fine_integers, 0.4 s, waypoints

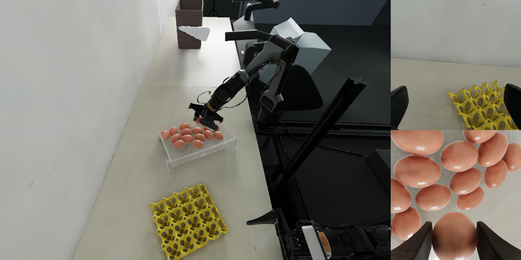R 337 -212 119, 41 -24 -88, 90 -9 44, 42. L 185 309 224, 99 8 -12, 9 -99 5, 98. Camera 330 399 736, 3 -66 -75, -100 -5 0
33679,-21191,11950,20191,17491,2168,4188,18496,30926,22372,-23370,-1598,-20678,9820

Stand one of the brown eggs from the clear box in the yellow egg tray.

31891,-4631,14320,17215,20171,5758,3164,18497,30925,22370,-23371,-1599,-20679,9820
